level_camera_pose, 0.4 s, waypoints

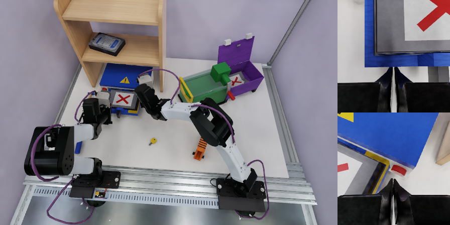R -107 818 593, -30 46 84, 94 0 33, 0. L -279 851 509, 10 58 81, 99 0 -13, 0. Camera 888, 2 85 52, 100 -2 0
R473704398470546584594500533000 L430713377510558581599500487000

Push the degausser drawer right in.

R473704398470545584594500533000 L433705395507550586599502490000
